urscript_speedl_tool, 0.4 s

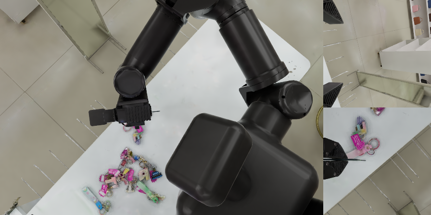R -89 895 126, -4 99 13, -12 -13 98, 3. L -413 754 -206, -42 58 69, 86 1 51, 103. Camera 1007, 0 99 16, 100 0 0

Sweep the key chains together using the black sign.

speedl(in_tool([0.091, 0.003, 0.039, -0.13, 0.08, -0.71]), a=5) # right
rq_move(255) # right
speedl(in_tool([0.000, 0.000, 0.000, 0.00, 0.00, 0.00]), a=5) # left
rq_move(0) # left
